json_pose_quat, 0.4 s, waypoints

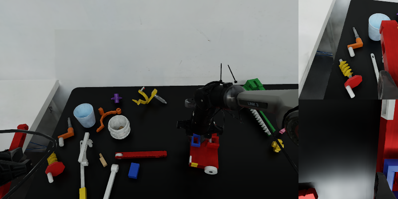R 363 -117 57, 1 1 -100, -20 -98 -2, 30. L 199 324 290, 79 11 -61, 14 -99 0, 18. Camera 20 25 635, 68 3 -73, -1 -100 -4
{"right": {"position": [0.363, -0.117, 0.057], "rotation": [0.008, -0.995, 0.098, -0.003], "gripper": 0.030}, "left": {"position": [0.199, 0.324, 0.290], "rotation": [0.032, -0.895, -0.063, -0.441], "gripper": 0.018}}

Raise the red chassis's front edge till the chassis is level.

{"right": {"position": [0.360, -0.119, 0.057], "rotation": [0.002, -0.996, 0.094, 0.006], "gripper": 0.000}, "left": {"rotation": [0.032, -0.895, -0.062, -0.441], "gripper": 0.000}}
